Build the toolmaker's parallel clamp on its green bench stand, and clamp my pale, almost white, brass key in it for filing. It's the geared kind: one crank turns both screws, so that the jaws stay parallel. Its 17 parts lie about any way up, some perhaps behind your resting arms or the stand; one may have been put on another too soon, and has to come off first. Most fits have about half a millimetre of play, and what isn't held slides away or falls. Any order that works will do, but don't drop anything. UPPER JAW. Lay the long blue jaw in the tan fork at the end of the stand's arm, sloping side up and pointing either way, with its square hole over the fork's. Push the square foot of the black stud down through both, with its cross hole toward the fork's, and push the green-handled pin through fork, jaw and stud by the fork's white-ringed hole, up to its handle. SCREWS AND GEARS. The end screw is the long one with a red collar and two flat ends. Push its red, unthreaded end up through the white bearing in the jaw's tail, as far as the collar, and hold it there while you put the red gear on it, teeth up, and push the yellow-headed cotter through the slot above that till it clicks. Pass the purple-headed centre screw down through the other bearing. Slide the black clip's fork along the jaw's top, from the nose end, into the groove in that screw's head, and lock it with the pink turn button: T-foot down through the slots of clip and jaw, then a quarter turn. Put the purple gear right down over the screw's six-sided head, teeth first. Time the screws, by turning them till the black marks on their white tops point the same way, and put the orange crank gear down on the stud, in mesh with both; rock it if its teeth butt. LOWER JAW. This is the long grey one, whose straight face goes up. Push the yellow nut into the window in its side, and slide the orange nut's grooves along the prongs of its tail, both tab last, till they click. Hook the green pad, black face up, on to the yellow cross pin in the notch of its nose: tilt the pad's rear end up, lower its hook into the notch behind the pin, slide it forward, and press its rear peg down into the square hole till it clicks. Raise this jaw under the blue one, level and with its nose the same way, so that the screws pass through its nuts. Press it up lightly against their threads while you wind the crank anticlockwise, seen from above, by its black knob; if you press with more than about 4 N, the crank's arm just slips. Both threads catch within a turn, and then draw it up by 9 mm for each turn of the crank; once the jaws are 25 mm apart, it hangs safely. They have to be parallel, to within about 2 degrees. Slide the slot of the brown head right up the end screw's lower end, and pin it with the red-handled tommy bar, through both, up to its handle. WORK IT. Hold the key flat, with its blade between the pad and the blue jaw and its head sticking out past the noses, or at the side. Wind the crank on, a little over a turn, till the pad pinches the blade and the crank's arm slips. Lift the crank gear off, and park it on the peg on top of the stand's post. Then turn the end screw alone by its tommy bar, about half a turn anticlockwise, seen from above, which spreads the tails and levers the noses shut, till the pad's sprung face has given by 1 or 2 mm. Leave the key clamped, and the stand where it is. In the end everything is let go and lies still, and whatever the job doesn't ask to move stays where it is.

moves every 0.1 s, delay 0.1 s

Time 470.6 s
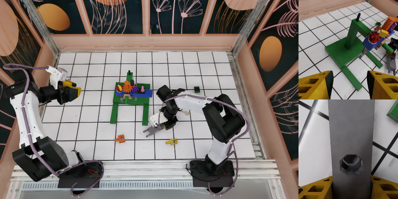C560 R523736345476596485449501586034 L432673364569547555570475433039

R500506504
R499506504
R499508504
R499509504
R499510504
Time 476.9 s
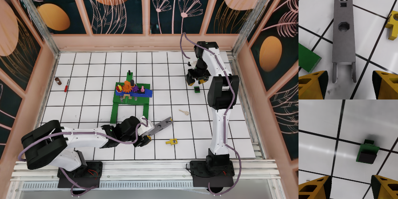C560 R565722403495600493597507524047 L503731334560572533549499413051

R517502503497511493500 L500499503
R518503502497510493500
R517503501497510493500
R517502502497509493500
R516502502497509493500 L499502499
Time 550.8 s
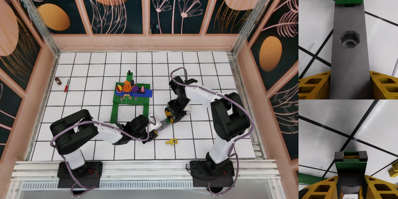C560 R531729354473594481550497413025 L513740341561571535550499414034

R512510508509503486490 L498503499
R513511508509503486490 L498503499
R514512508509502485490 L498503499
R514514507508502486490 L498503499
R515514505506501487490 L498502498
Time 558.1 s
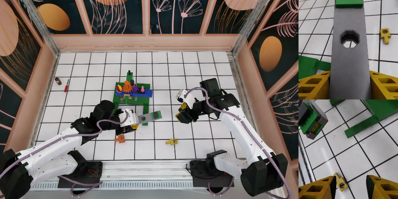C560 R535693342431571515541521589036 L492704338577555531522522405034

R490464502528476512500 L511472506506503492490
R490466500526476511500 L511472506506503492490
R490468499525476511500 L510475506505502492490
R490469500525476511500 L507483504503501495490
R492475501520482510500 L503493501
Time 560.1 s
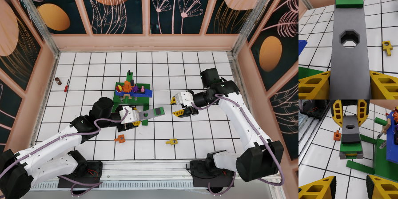C560 R529680340414551494479476595036 L495696339582548531521526406034

R499496500
hold
hold
hold
hold
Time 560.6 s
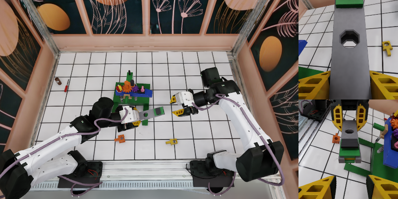C560 R528678340413549494478473594036 L495696339582548531521526406034

hold
R495504499500501501526
R489508498499501502526
R483512498499501503513
R481515499499501503500
R486510503500502503500
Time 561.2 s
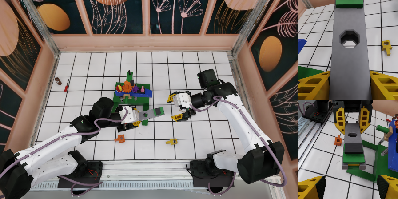C560 R525680338413548491477475594061 L495697339582548531521526406034

R487508505501503502500
R488507505502503502500
R487509504502502501500
R489510505502503501500
R492509506503503500500
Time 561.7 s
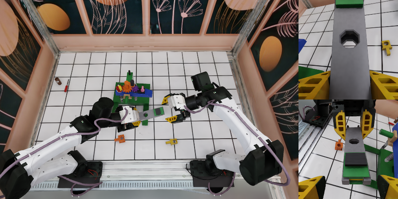C560 R520682337412546490477476594061 L495697339582548531521526406034

R493510506503503500500
R493509506503503499500
R494510506503503499500
R494510506503504498500
R495512507503504498500
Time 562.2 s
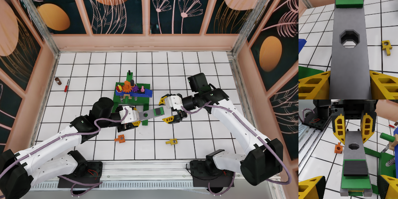C560 R518683337411544489477476594061 L495697339582548531521526406034

R496511507503504498500
R499510507503504498500
R500509507503504498500
R500509507503503498500
R500509506503503498500
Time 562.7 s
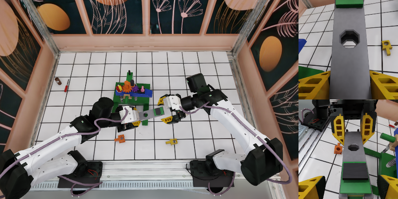C560 R517683337411544490477477595061 L495697339582548531521526406034

R500509506503503498500
R500508506503503498500
R499503505503502499500
R499500503503501500500
R500498501
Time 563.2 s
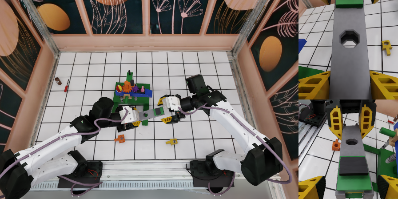C560 R516686339412547493479476595061 L495697339582548531521526406034

hold
hold
hold
hold
R500501499499500500460
R500501500499500500460
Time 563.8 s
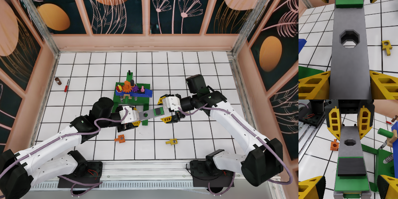C560 R516685339412546494480474594052 L495697339582548531521526406034

R500501499500500500460
R500500500500500500467
R500500500500500500467
R500500500499500500467
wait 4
L500500500500500500514
L500500501500500500512
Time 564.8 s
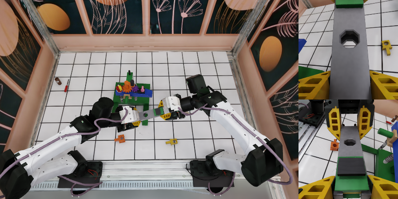C560 R516685339412546494480474594034 L495697339582548531521526406034

L500500501500500500511
L499502500
L499504499
L499504499
L499504499
L500504499
L500504499
L500504499
L500504499
L500504499
L500504499
L500504499
L500504499
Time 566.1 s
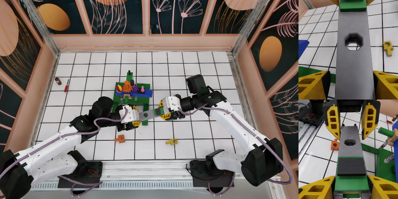C560 R516686339412547493480475595034 L495696340582547532522526406045

L500504499
L500504498
L500504498
L500503499
L500502499
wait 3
L492496496
L486493494
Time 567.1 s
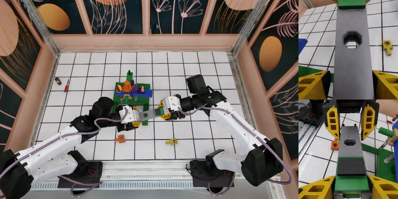C560 R516686339412547493480475595034 L495697340582548531521526406045

L482490492
L482493490
L484496491
L486498492498500503500
L488498492498500503500
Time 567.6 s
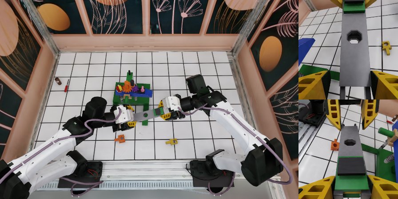C560 R516686339412547493480475595034 L490693339583546533523526406045

L489497492
L489495493
L489493493
L491494494
L494493495
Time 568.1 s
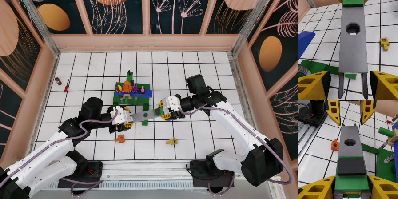C560 R516686339412547493480475595034 L487693337582547532523525406045

L497493496
L497493497
L498492497
L498492497
L498491498
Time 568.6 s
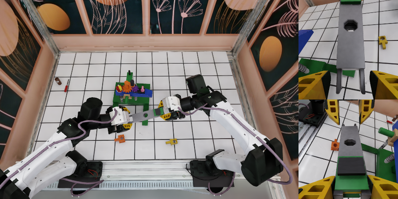C560 R516686339412547493480475595034 L486693336582548531522524405045

L499492499
L499496500
hold
hold
hold
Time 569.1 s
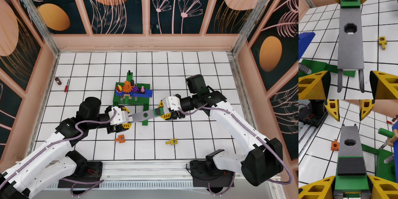C560 R516685339412546493480475595034 L485691336582548532522525406045

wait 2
R515500500498504498490
R530499501495507495490
R541498500493510493490
R544491499493513493490
R544487495493514494490
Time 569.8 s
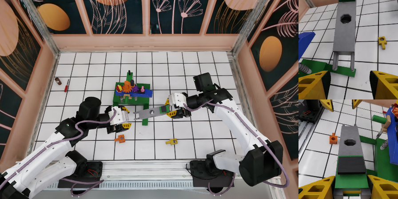C560 R525685342413550499488481598034 L485691336582548532522525406045

R534489493494511495490
R528492493494511494490 L515503501498499504500
R524494493494511494490 L530506501496498508500
R526494496494513493490 L541508501494497512500
R521497497496511494490 L528512505494494510500
